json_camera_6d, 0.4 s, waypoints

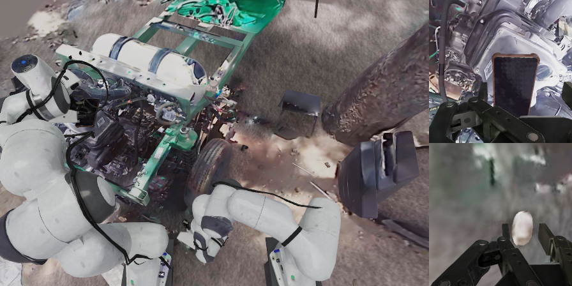R -142 494 1475, -29 36 88, -83 -55 -5, 40. L -546 -112 1013, -8 31 95, -99 4 -10, 88. Camera 1528, 1 -55 -84
{"right": {"position": [-0.142, 0.494, 1.475], "rotation": [-0.471, 0.751, -0.464, -0.833, -0.552, -0.048], "gripper": 0.040}, "left": {"position": [-0.546, -0.112, 1.013], "rotation": [0.067, 0.952, -0.300, -0.994, 0.039, -0.099], "gripper": 0.088}}

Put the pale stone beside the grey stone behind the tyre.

{"right": {"position": [-0.107, 0.481, 1.444], "rotation": [-0.497, 0.739, -0.455, -0.831, -0.556, 0.004], "gripper": 0.040}, "left": {"position": [-0.545, -0.112, 1.014], "rotation": [0.066, 0.951, -0.301, -0.994, 0.038, -0.099], "gripper": 0.088}}
